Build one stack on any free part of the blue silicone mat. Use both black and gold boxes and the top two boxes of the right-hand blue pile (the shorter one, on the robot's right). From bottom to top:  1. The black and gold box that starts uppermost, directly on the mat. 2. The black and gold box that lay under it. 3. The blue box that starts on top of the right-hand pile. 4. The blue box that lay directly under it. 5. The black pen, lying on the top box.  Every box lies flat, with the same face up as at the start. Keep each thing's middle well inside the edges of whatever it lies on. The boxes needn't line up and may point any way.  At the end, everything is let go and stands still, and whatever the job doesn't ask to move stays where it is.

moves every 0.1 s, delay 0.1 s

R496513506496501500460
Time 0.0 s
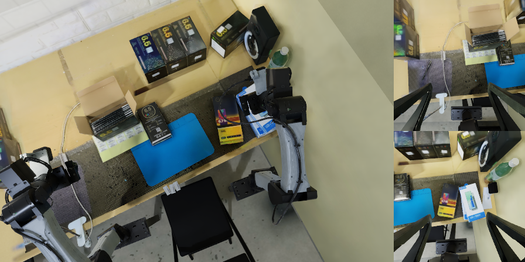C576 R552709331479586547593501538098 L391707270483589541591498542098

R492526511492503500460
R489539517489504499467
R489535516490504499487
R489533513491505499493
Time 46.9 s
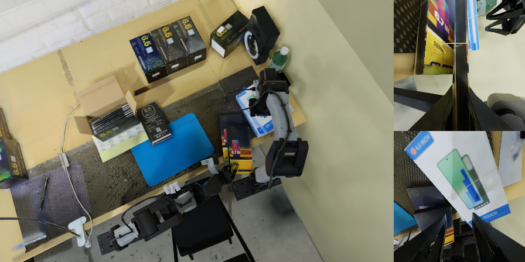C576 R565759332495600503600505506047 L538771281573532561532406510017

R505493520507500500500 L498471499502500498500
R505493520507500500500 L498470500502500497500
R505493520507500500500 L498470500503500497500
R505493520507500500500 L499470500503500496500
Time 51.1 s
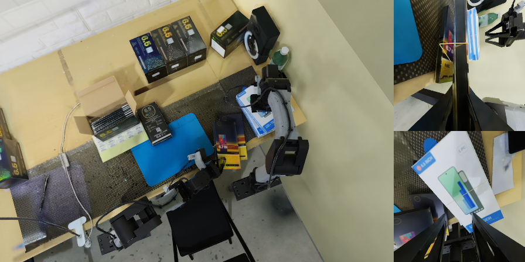C576 R566757337495600508600505507047 L522764285568541560539410518017

L471460506509492491500
L468462509509489490500
L465465508509487490500
L455468506509485490500
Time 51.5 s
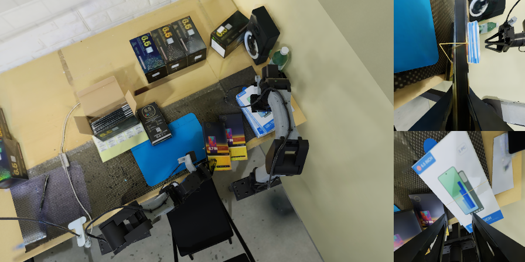C576 R566757337495600508600505507047 L512764284564541565538410520017

L466467508509487490500
L467468514510485490500
L466470518511482490500
L464473518510482491500
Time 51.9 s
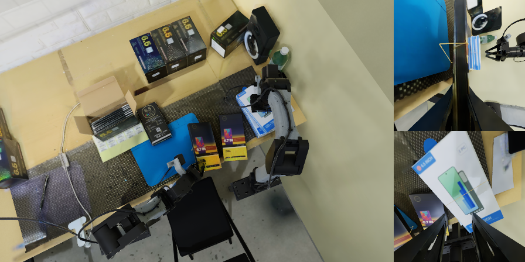C576 R566757337495600508600505507047 L501764284556539573535409522016

L470480526510480491500
L480483532510481491500
L487487530510483491500
L492494524508487493500
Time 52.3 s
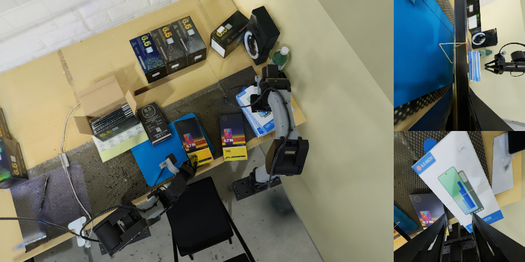C576 R566757337495600508600505507047 L493768289543537582531408526016

L496492518508491493500
L499489515509493493500
L499484513508494493500
L498486511507495494500
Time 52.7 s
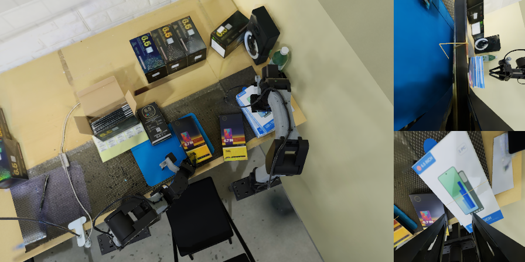C576 R566757337495600508600505507047 L493771291540536584529408525016

L498488509506496494500
L498491508506496495500
L497493508506496495500
L497493507505496496500
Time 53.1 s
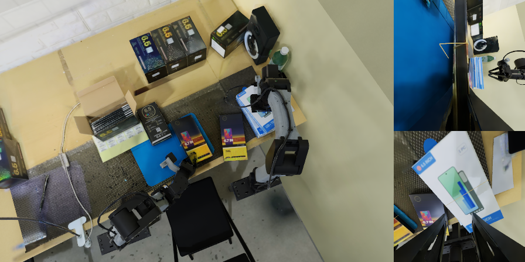C576 R566757337495600508600505507047 L493772292540533585527407523016

L497491507505496496500
L497489506505497496500
L498490506504497497500
L498491505503498497500
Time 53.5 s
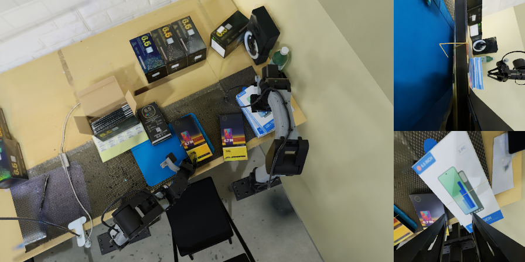C576 R566757337495600508600505507047 L493773292541532586526406522016

L498491505503498498500
L498491505503498498500
L498491505503498498500
L498491505503498497500
L498491505503498498500
L498491504503498498500
L498491504503498498500
L499491504503498498500
L499491504503498498500
L499491504503498498500
L499491504503498498500
L498491504503498498500
L499491504503498498500
L499491504503499498500
L499491504503499498500
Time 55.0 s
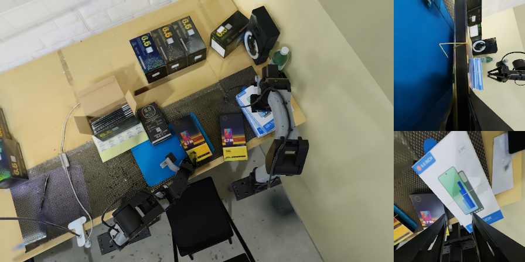C576 R566757337495600508600505507047 L493773292540532586526406522016

L500491503503499497500
L500491503503499498500
L501491503503499498500
L501492502502499498500
L501492502502499498500
L501492502502499498500
L501492502502499498500
L501492502502499498500
L501492502502500498500
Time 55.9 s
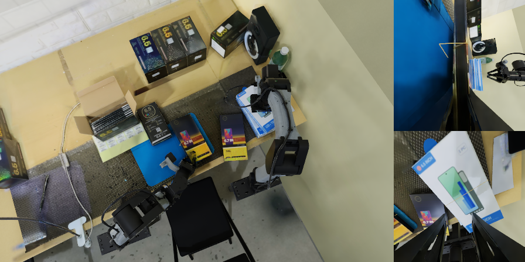C576 R566757337495600508600505507047 L492772292539531587525406522016

L501493501
L501493501
L501493501
L501494501
L501494501
L501494501
L501494501
L501494501
L501495501
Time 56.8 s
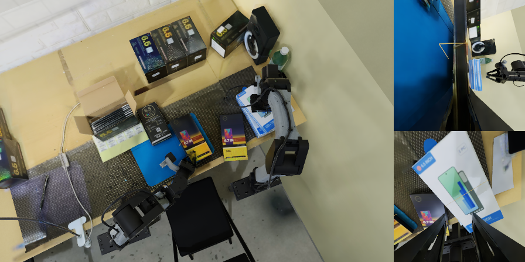C576 R566757337495600508600505507047 L492772293539530587525406522016

L501495501
L501495501
L501495501
L501495501
L501495501
L501495501
L501495501
L501495501
L501496501
L501496500
L501496500
L501497500
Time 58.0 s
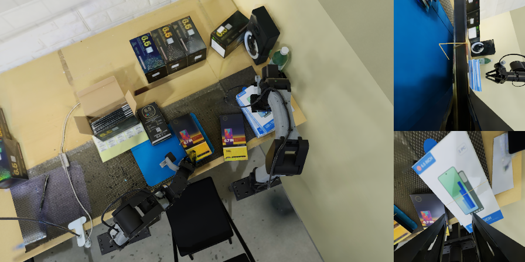C576 R566757337495600508600505507047 L492772293539530587524405521016

L501497500
L501497499
L501497499
R493499487503499500500 L501501498500501500540
R486499474506499500500 L500504497498501501540
R481499461508499499500 L499509496497501503523
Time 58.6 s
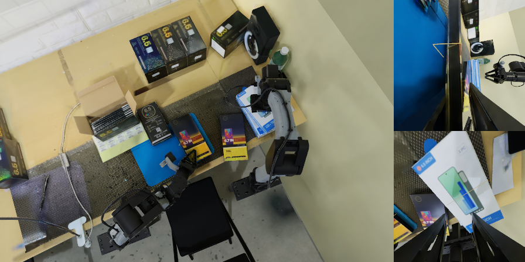C576 R565757333494599511600505508047 L492771293539528587523405520055

R483497468507499499500 L499511496496501504500
R480504476506500500500 L498512493496501504500
R477515480505501500500 L498514490496501504500
R479519480 L498514489496501504500
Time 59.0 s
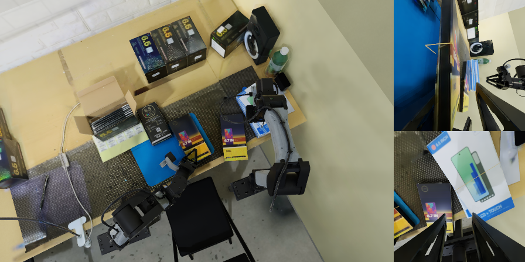C576 R559757325493598516599505510047 L492771293539528587523405520056

R477514497503501500500 L497511486497501503500
R475509516505502501500 L496507482497501502500
R472511523504502501500 L496505479498501502500
R472513529502502500500 L493502477
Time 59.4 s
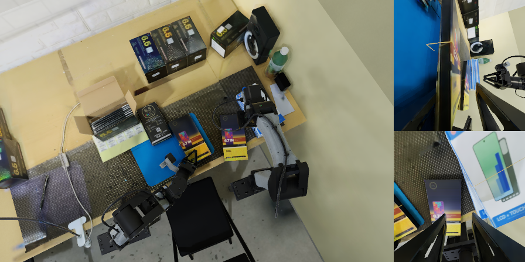C576 R550762325491598516599507512047 L492771291540529587524405521056

R473511535502502500500 L491500477499500500500
R472511539502502500500 L488501476
R474515537500502499500 L487503475
R475519534499502498500 L486503473
